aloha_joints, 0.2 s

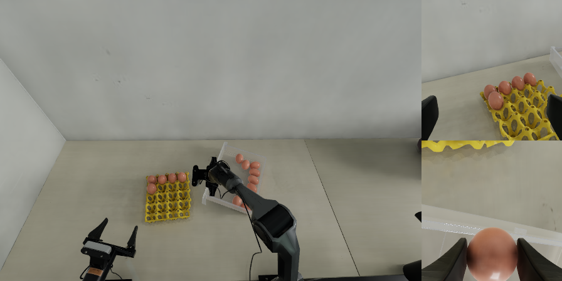R joints 33 113 -86 -9 42 -49, 418 -63 118, 41 11 -90, 91 -8 40, 42. L joints -9 1 0 -21 10 28, 182 254 215, 97 -21 -12, -22 -97 -13, 99. Camera -49 -26 968, 63 -4 -78, -3 -100 3
[-0.160, 0.020, 0.006, -0.366, 0.179, 0.490, 1.00, 0.574, 1.972, -1.493, -0.163, 0.732, -0.854, 0.43]

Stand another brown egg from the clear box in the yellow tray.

[-0.160, 0.020, 0.006, -0.366, 0.179, 0.490, 1.00, 0.670, 1.958, -1.463, -0.228, 0.591, -0.522, 0.38]
